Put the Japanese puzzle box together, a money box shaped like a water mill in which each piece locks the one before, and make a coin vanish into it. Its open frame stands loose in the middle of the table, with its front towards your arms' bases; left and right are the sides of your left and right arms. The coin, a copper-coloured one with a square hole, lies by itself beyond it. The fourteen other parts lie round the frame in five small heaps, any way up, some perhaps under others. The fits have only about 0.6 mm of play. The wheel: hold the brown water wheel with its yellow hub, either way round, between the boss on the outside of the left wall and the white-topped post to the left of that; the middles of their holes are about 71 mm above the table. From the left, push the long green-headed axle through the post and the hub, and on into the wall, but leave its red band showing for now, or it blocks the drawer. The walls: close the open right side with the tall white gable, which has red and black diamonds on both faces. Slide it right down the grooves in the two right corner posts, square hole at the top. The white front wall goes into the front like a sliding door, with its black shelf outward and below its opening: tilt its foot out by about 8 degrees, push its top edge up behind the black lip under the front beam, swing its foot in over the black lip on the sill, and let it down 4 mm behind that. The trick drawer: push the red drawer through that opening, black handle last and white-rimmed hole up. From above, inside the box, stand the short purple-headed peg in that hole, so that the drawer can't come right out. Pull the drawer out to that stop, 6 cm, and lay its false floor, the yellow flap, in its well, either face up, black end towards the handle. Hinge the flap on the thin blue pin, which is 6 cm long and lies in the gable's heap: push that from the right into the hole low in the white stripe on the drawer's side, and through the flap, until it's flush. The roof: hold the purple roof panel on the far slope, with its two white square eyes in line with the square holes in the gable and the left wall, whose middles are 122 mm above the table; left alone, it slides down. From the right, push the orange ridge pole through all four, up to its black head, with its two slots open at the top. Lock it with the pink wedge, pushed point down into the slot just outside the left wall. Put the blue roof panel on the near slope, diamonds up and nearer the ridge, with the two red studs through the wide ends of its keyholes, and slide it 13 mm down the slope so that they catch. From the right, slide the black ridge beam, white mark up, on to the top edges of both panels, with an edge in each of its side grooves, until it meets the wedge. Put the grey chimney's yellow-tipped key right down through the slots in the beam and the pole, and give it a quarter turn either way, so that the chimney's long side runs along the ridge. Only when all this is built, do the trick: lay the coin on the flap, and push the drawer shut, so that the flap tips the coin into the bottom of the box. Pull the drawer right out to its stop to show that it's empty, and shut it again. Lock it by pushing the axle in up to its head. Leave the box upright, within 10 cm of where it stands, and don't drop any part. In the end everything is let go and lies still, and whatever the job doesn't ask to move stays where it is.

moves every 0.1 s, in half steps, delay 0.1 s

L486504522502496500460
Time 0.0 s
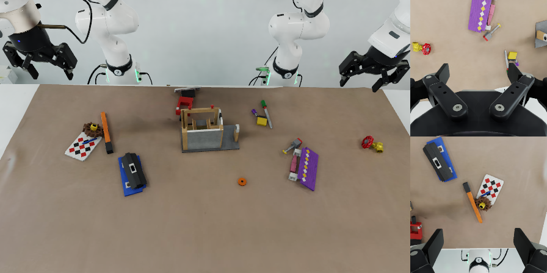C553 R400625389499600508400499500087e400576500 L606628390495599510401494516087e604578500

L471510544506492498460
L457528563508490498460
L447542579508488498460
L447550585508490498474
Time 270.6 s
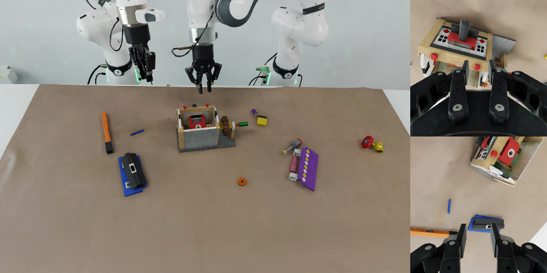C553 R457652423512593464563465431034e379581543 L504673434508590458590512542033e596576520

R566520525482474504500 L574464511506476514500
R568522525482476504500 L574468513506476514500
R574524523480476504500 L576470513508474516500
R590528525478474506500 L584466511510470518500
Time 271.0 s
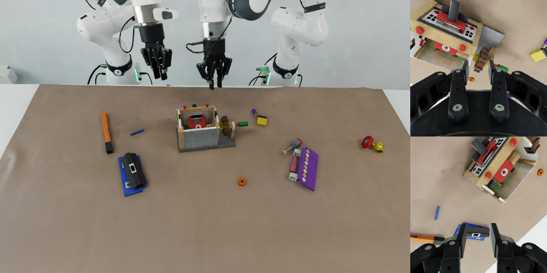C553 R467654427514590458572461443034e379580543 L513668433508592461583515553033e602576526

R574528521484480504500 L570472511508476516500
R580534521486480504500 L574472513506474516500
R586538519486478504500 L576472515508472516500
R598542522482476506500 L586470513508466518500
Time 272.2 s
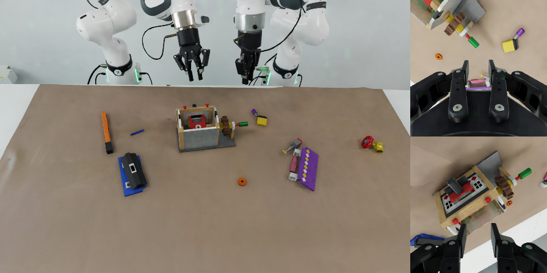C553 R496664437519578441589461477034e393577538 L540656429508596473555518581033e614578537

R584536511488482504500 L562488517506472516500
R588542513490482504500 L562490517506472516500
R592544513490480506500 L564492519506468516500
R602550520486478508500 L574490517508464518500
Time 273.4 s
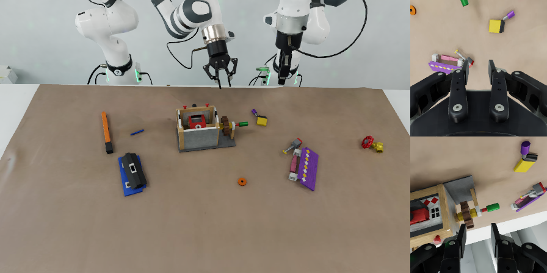C553 R524679444524564427596475510034e416576519 L568652425507599485517514598033e617580543

R580558525496484506500 L544494515506472514500
R584566527496484506500 L544494515506472514500
R586570527492482508500 L544494513506468514500
R591578533488482510500 L552496511508464514500
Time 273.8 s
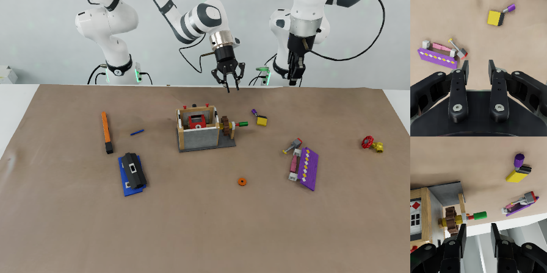C553 R533685445526558423597482519034e422578506 L576652425507599489504511599033e617580544

R577572535496486508500 L538496513506472514500
R577580535496486510500 L538498511506470514500
R580582531492484512500 L538500509506468512500
R582586531488482514500 L542502507508464512500
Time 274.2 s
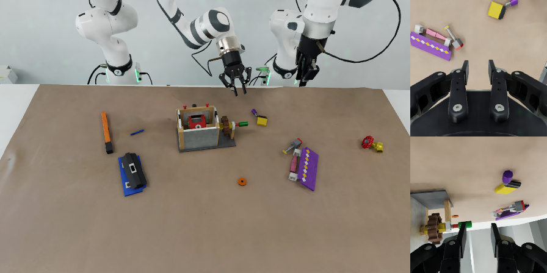C553 R541692448527554420596489525034e430584495 L584652424506600493490508599033e617580544

R568578529492484512500 L530500506506472512500
R562580521494486512500 L530504504508470512500
R556574513494488512500 L528506502508468510500
R552568509494488512500 L528508500508468510500
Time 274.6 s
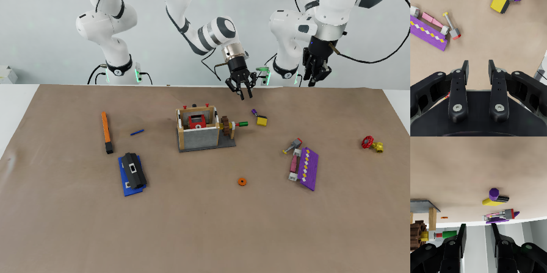C553 R548700450529550418595494530034e439591488 L591653425505600496477505597033e616580544

R548562511496488512500 L522508498508472510500
R540554507498490510500 L510506500506480508500
R534548503500492508500 L498504502504486508500
R528542498500492506500 L490502502502492508500
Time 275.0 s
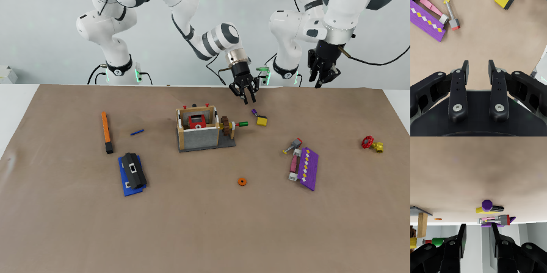C553 R552704448529549418595498532034e443595485 L595654424504600499468502595033e615579543

R526540498502492504500 L488500504502492508500
R524540500502494504500 L490500504502494508500
R526542502502494504500 L490500506502494508500
R526542504502492504500 L492500504502494506500
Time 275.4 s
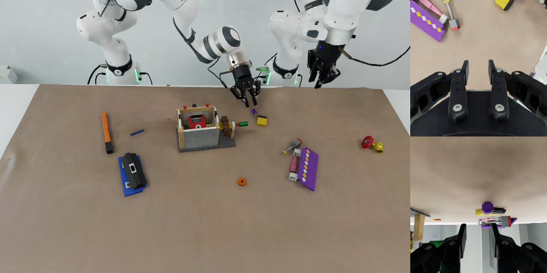C553 R553705445529549417595498532034e444597483 L594654424503600500467501594033e615579542

R524540510502492504500 L496500502
R522538514502492504500
R520534518502492504500
R520532518502492504500
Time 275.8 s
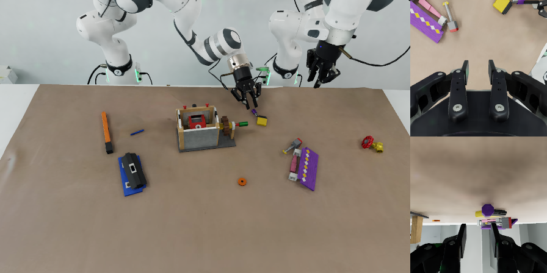C553 R554706444529548417595498532034e445598482 L594654424501600500465500594033e615579543

R520530518502492504500
R520530518502492504500
R518530516504494504500
R514524510504496504500
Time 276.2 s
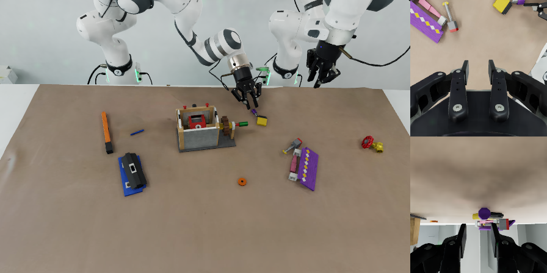C553 R555708446530548418594499534034e446599482 L594654424501600500465500594033e615579543

R508514504
R504504500
hold
R498494500
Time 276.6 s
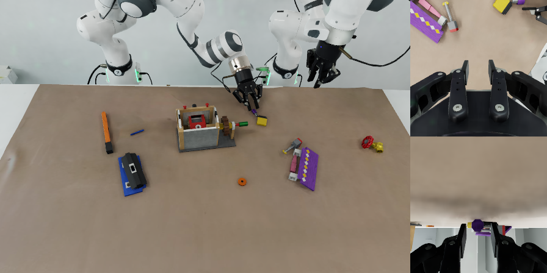C553 R556711447530550419594500535034e448601481 L594654424501600500465500594033e615579542

R496494500
R496494500
R496494500
R496494500
R496494500
R496494500
R496494500
R496494500
R494494500
R494496500
R494498500
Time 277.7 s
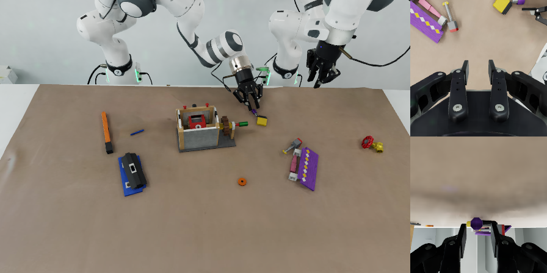C553 R557710446530550419594500535034e447601481 L594654424501600500465500594033e615579542

R494500502
R492502502
R492502502
R494504496
R498504490
